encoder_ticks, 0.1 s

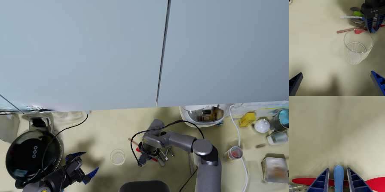R joints -74 -35 81 -77 90 -69 -4, 336 -59 13, -22 13 -97, 51 86 0, 26. L joints 23 36 27 -133 -93 -71 -40, 293 233 183, 52 -63 -58, -77 -64 0, 102. Camera 70 -25 1315, 46 -3 -89, -6 -100 0
1204,1651,2967,1176,3077,1258,2005,26,2304,2459,2360,534,992,1238,1589,102

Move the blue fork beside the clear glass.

1205,1652,2967,1177,3077,1259,2003,26,2304,2459,2360,534,992,1238,1589,102
